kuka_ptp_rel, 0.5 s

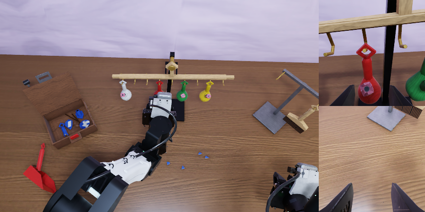R joints -18 24 28 -43 -5 -4, 203 -299 185, 77 -15 -62, -19 -98 0, 38. L joints -35 109 48 48 -30 -3, 456 48 177, 98 -6 -17, -6 -100 -4, 37. Camera 66 59 849, 47 -1 -88, 1 -100 2

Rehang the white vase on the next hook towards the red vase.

R: GRIP(38.0)
L: PTP_REL {A1 5.69, A2 -7.68, A3 -10.99, A4 3.90, A5 5.75, A6 1.10}
L: GRIP(38.0)
